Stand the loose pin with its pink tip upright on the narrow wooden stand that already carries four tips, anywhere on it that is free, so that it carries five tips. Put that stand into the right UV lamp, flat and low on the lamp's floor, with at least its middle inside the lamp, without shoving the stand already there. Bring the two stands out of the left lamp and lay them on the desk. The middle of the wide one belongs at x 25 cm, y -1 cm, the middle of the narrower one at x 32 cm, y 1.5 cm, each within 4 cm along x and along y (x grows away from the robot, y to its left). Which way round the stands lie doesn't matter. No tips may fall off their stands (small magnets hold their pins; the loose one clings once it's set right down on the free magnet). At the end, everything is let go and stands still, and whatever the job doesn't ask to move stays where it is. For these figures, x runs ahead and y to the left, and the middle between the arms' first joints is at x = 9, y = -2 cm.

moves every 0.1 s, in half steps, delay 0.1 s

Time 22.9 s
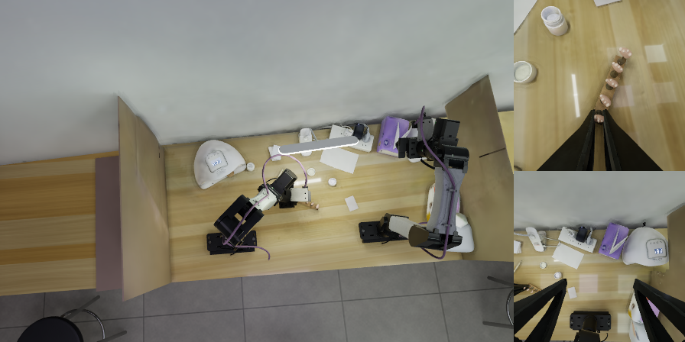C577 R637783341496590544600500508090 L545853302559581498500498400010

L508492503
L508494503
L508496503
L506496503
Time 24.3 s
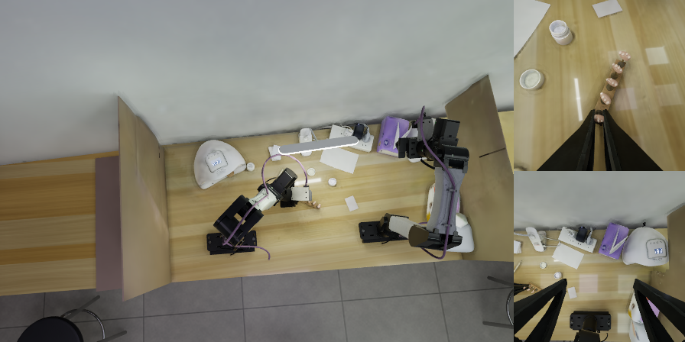C577 R637783341496590544600500508090 L547851303562579500499501400010

L493516493496500504500
L493518491496500506500
L493518491496500506500
L493516491496500504500
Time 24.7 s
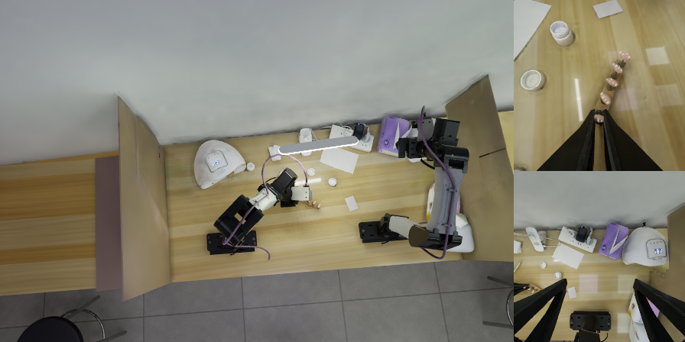C577 R637783341496590544600500508090 L547852303562579500499501400010

L493510493
L494506496
L496504496
hold
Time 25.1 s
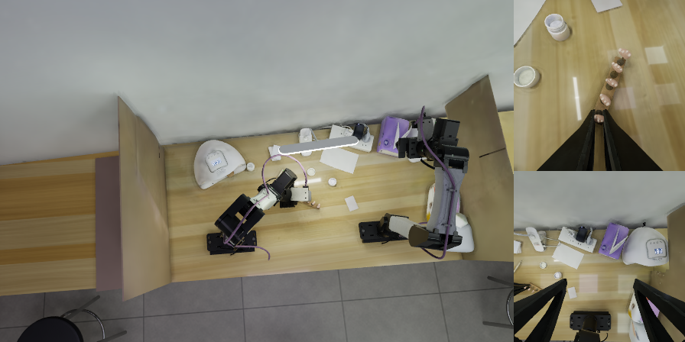C577 R637783341496590544600500508090 L546853303561579499499499400010

hold
hold
L498502498500500502539
L498500500500500502539
L498500500500500500522
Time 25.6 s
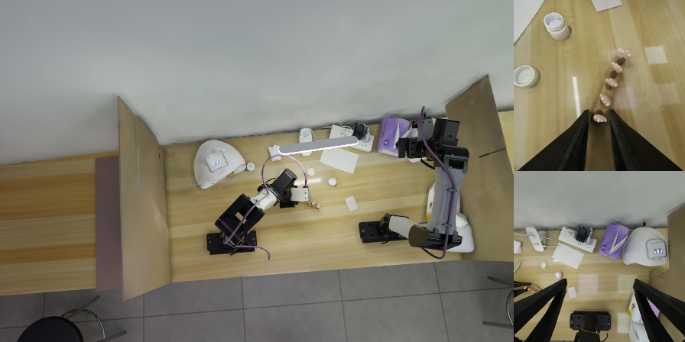C577 R637783341496590544600500508090 L546853303561579499499499400047

L498500500
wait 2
R482512494504492500500 L488492497498500502500
R467524489510484501500 L476486494
R448538476512478503490 L470480493498502502500
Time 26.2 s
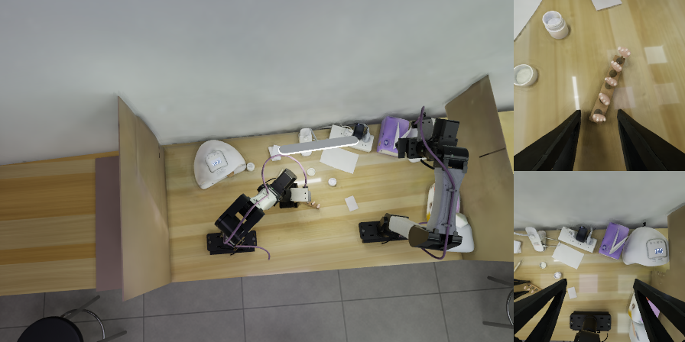C577 R635786340496590543599500510090 L545853302560580498499498400048

R436536471516472503490 L470474495
R440528477518474504494 L476478494
R440532479516474503491 L480474496
R440536479516474503491 L482466498
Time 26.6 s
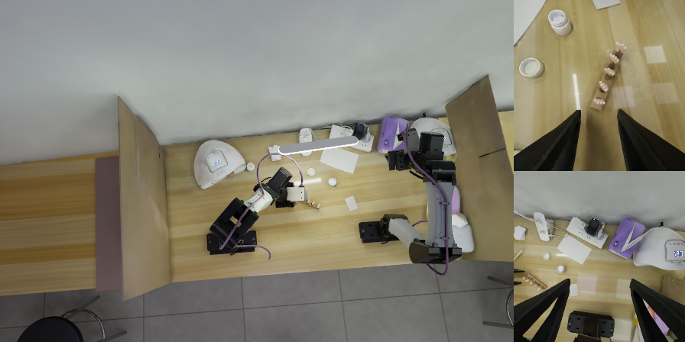C577 R627793333490588546598500521078 L541850302560580498499498400048

R438540477514474503495 L484458503
R438540473514474505491 L485452511502494496500
R438540475516476505492 L485450515504488494500
R440540475513478507500 L483452517504486494500
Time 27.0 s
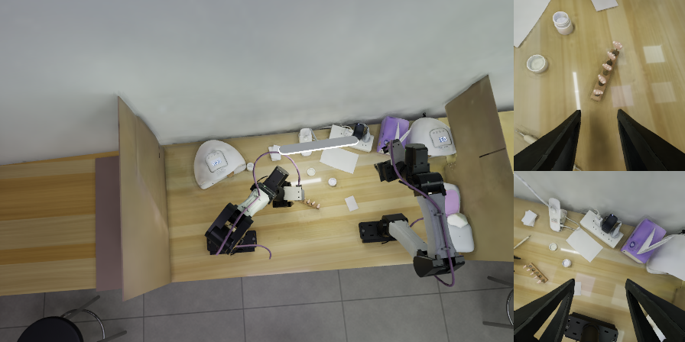C577 R616802326481586547592500538064 L538845303560580499501499400048

R440540475513478507491 L477468516502476496500
R442540477515478507491 L471488516498468498500
R444540477515480507495 L467500513498464498500
R444540475515480507491 L464502521500460498500
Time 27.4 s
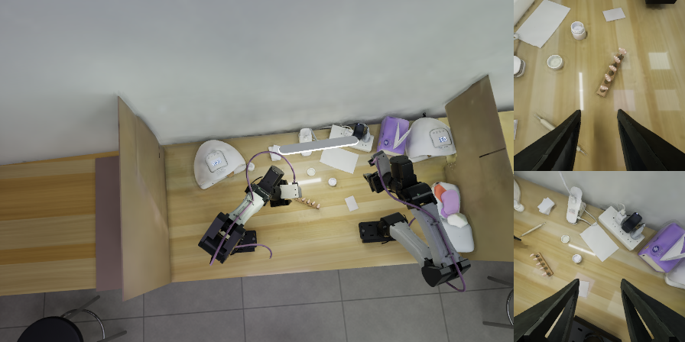C577 R608809320472584546586501551055 L535842304562578505510499400048

R442538477515480509491 L464496527504458498500
R442538479515482509495 L465492533506458497500
R442538479515482511491 L465494533506458497500
R440536479515482513492 L463496533506456497500
